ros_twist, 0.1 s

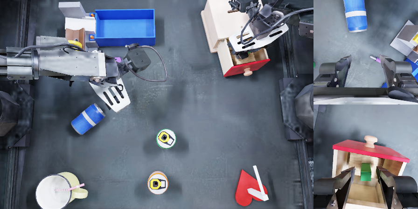R 159 -257 78, -1 0 -100, -37 93 1, 39. L 52 132 100, 7 7 -100, 84 53 10, 62. Camera -108 3 744, 18 0 -98, -2 -100 0

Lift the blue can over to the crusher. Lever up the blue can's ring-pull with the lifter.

right_twist: {linear: {x: 0.000, y: 0.000, z: 0.000}, angular: {x: 0.00, y: 0.00, z: 0.00}}
right_gripper: {position: 0.040}
left_twist: {linear: {x: -0.010, y: -0.022, z: -0.023}, angular: {x: -0.08, y: -0.03, z: 0.20}}
left_gripper: {position: 0.063}
